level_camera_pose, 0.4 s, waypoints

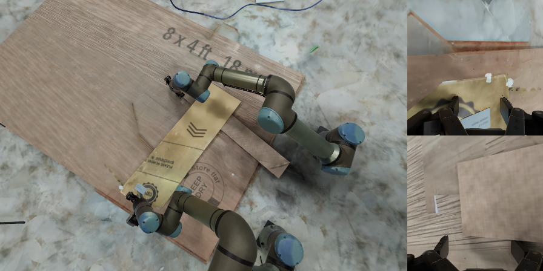R -188 1191 639, -29 91 30, 62 42 -66, 87. L -354 1181 8, -47 82 34, -66 -58 48, 61. Camera 1212, 0 96 28, 100 0 0
R453798410471591530562542434087 L412795252453582534434442548061

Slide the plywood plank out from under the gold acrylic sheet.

R455797412472591531561542432087 L412795252453582534434442548062
